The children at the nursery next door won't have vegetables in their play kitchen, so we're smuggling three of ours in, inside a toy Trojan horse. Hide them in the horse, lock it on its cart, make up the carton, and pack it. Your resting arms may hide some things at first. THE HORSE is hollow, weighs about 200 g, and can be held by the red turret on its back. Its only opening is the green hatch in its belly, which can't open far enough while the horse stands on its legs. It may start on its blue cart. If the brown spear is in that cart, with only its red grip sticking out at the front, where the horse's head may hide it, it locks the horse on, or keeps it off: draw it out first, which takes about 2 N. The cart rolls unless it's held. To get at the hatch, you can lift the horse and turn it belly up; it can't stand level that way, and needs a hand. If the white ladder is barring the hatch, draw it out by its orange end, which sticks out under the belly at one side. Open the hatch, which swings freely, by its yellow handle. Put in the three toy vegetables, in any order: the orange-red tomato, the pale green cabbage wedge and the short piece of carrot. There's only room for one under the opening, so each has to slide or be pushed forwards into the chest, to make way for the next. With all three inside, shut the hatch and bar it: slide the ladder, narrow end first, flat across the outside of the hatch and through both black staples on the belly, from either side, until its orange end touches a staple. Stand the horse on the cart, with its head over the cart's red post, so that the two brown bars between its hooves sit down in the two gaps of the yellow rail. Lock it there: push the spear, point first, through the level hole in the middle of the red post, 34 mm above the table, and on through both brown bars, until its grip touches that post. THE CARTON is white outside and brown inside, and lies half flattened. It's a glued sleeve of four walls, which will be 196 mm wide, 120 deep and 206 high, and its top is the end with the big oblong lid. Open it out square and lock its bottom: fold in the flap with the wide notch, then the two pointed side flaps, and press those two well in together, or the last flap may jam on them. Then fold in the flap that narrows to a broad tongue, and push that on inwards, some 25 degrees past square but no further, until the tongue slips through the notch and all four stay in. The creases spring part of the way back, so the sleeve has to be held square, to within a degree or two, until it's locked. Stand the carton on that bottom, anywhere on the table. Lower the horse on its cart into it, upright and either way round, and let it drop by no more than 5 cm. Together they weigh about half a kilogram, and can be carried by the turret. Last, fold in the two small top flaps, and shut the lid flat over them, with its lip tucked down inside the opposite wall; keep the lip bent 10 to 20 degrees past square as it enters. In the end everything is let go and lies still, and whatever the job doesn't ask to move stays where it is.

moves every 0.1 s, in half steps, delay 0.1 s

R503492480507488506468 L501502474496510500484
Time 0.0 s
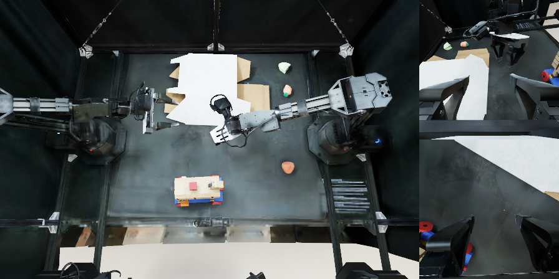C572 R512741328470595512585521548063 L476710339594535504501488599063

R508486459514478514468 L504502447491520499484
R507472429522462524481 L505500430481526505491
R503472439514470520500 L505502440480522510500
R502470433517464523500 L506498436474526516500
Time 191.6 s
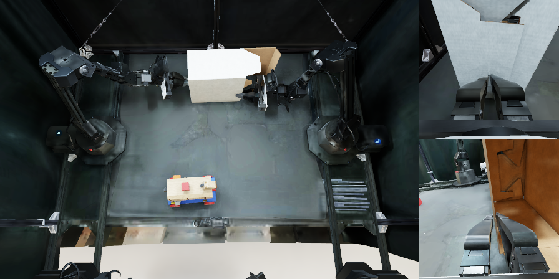C572 R528739374400497499498509600003 L483739389593533515484500599000

R502520495495500493498 L537500480502510499500
R502520495495500493498 L537500480502510499500
R502520493495500493498 L535498478502512499500
R500520489495498493498 L536498476502512499500
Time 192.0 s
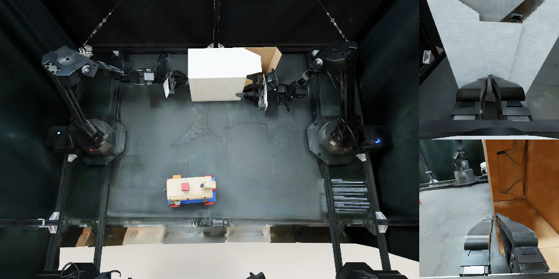C572 R528739374400497499499509600003 L486739390593533515484500599000

R500520489495498493498 L533498481502510499500
R500520489495498493498 L529498485501508502500
R501520491496500495498 L523498483501508502500
R500520489495498493498 L520500480502508499500
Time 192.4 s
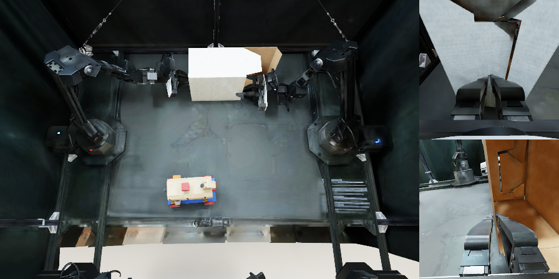C572 R528739375400497500499509600003 L488739390593533514485500599000

R500520489495498493498 L518496480502508499500
R499518487496498495498 L517498478502508499500
R500520489495498493498 L517498478502508499500
R501520487495498493498 L517498478502508499500
R501520487495498493498 L517496478502508499500
R501520487495498493498 L517498478502508499500
R500520489493498494498 L521496481502508499500
R501520491489498493498 L525498482502508499500
R500520489491498493498 L529498485502508499500
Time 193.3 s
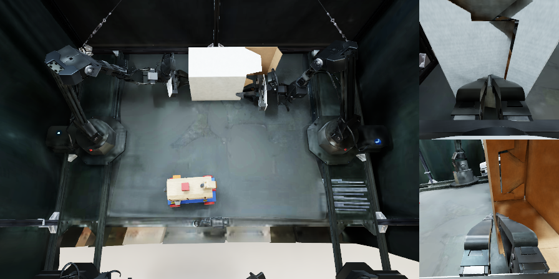C572 R528739375400497500500510600003 L489739391593533514485500599000

R502520489493498494498 L530498484502508499500
R499518487493496494498 L525498482502508499500
R502520489493498494498 L521498481502508499500
R502520489495498493498 L519498482502506499500
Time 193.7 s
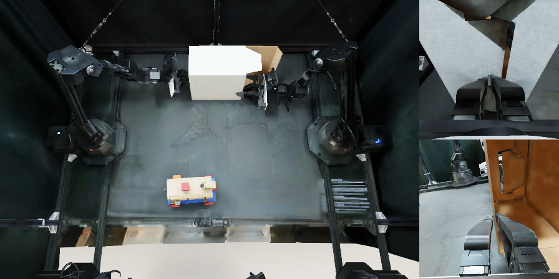C572 R528739375400497501500511599003 L490739391594533513486500599000

R501520487495496493498 L516498481500506500500
R501518487496496495498 L514498482500506500500
R499520487496496495498 L514498482503506501500
R499518487496496495498 L514496482503508501500
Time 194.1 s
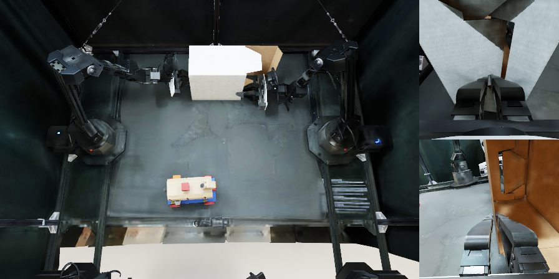C572 R528739375400497500500511599003 L491740390593533513486500599000

R501520485495496493498 L513496484502506499500
R501520487495498493498 L513494484502506499500
R501520487495498493498 L514494486502506499500
R501520487495498493498 L495484487504504499500
R501520485495496493497 L475474490
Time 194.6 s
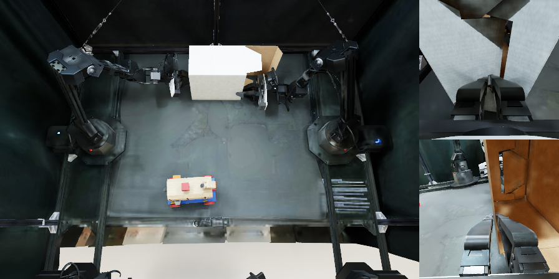C572 R528739375400497500500511599004 L491740390593533513486500599000

R501520485495496493498 L446462493502500499500
R501520487495498493498 L423456495
R501520487496498495497 L420456492
R501520485495496493498 L427460487
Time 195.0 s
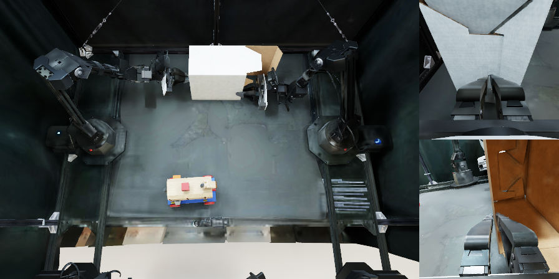C572 R528739375400497500500511599004 L479731389594532513486500599000

R501520485495496493498 L439472480
R501520485496496495498 L451476482501500502500
R499518487496498495498 L465488486
R501520487495498493498 L475492486
